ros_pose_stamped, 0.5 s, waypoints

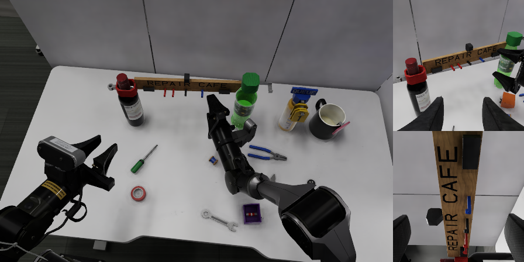R 452 5 196, 91 42 0, 0 0 -100, 84. L 243 217 343, 88 -34 -34, -36 -93 1, 36. Camera -4 -7 938, 46 5 -89, 12 -99 0
right_pose: {position: {x: 0.4525, y: 0.0047, z: 0.1962}, orientation: {x: -0.595, y: 0.380, z: -0.384, w: 0.595}}
right_gripper: {position: 0.0839}
left_pose: {position: {x: 0.2432, y: 0.2165, z: 0.3432}, orientation: {x: 0.804, y: -0.146, z: 0.566, w: 0.110}}
left_gripper: {position: 0.0358}

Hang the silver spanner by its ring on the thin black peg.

right_pose: {position: {x: 0.3917, y: 0.0313, z: 0.1655}, orientation: {x: -0.771, y: 0.238, z: -0.364, w: 0.465}}
right_gripper: {position: 0.0350}
left_pose: {position: {x: 0.2431, y: 0.2164, z: 0.3429}, orientation: {x: 0.804, y: -0.146, z: 0.566, w: 0.110}}
left_gripper: {position: 0.0359}
